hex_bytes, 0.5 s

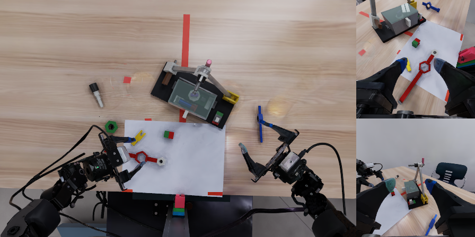R 183 1007 33, -73 -14 67, 67 0 74, 69. L -110 1139 -12, 78 53 33, 41 -4 -91, 62. Camera 1209, 0 100 7, 100 0 0

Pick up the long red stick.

8008008008008008004116EB85E7997647C2843523
